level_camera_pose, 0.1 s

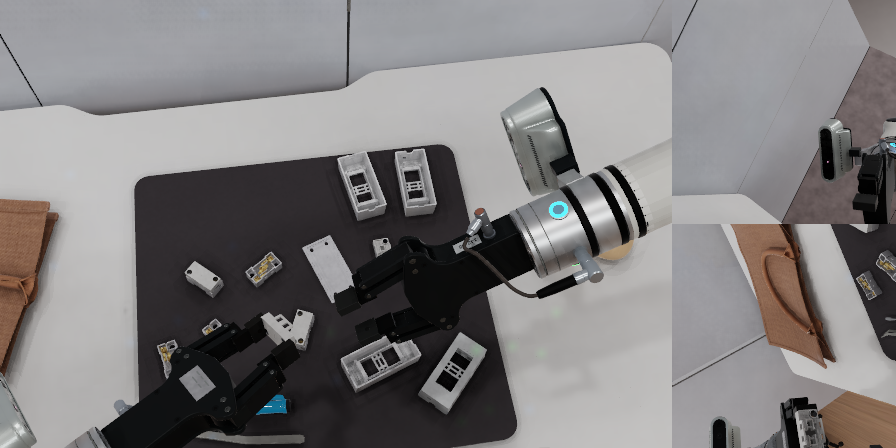R 21 555 204, -89 32 -32, 42 84 -33, 35. L -53 562 183, 77 4 64, 58 -46 -67, 35. Camera 789, 0 89 46, 100 0 0
R505639301411532468542584467035 L487641296577504564558454433035

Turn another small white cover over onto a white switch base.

R505647300416546469553581475036 L487647298577518561562459433000
